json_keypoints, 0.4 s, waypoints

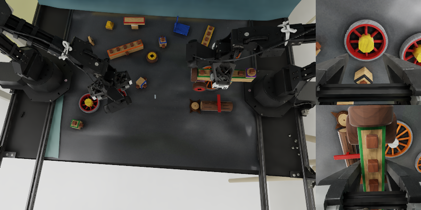R -1 -198 170, 0 1 -100, 100 0 0, 31. L -55 167 69, -1 0 -100, -48 88 0, 53. Camera -307 -14 811, 27 1 -96, 7 -100 1
{"right": {"points": [-0.4, -198.7, 290.3, -26.2, -197.5, 170.4, 25.0, -197.7, 170.3]}, "left": {"points": [-54.6, 167.5, 189.1, -72.9, 199.4, 69.3, -37.7, 135.5, 69.0]}}

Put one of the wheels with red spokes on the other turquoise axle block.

{"right": {"points": [8.9, -169.5, 289.0, 1.7, -164.8, 168.9, 20.1, -172.7, 169.2]}, "left": {"points": [-56.9, 169.9, 153.2, -73.8, 202.0, 33.3, -39.3, 138.8, 33.1]}}
